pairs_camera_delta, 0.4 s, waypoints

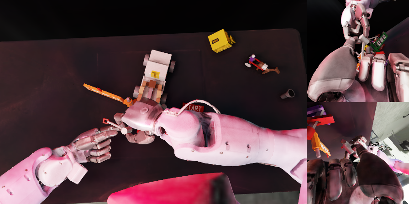R -79 83 768, -38 36 85, 48 87 -16, 16, tips -49 -76 197, -45 -100 197, -28 -75 101, -8 -76 93, 11 -84 84. L -102 92 783, 91 -23 -35, 36 -3 93, 41, tips -51 70 197, -49 121 196, -28 79 97, -7 80 91, 12 87 82. Camera 946, 0 -20 -98

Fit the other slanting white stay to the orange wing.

R: position x=+0 y=-1 z=-1 grip=-16 | L: position x=-14 y=-14 z=-5 rotation rx=+5.0 ry=-3.6 rz=+4.2 grip=+3 thumb thumb_x=+0 thumb_y=+0 thumb_z=+0 index index_x=+0 index_y=+0 index_z=+0 middle middle_x=+0 middle_y=+0 middle_z=+0 ring ring_x=+0 ring_y=+0 ring_z=+0
